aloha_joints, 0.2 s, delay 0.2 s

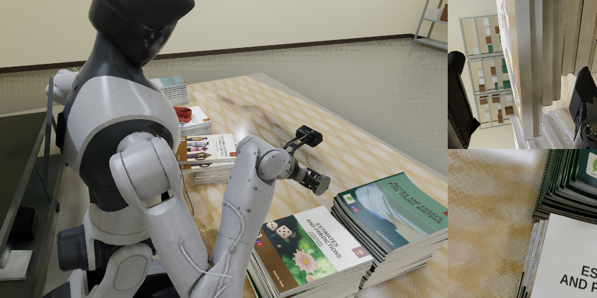R joints -69 -48 83 -136 -57 25 80, 454 -241 317, 81 11 -57, 16 -99 3, 121. L joints -28 38 75 -95 127 49 35, 202 398 126, 83 -52 -18, -16 9 -98, 67. Camera -58 -752 853, 35 76 -54, 91 -42 0
[-0.482, 0.671, 1.317, -1.657, 2.221, 0.850, 0.616, 0.55, -1.201, -0.842, 1.447, -2.372, -0.993, 0.432, 1.390, 1.00]

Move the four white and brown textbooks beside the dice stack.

[-0.593, 0.772, 1.323, -1.595, 2.259, 0.815, 0.713, 0.55, -1.201, -0.842, 1.447, -2.372, -0.993, 0.432, 1.390, 1.00]
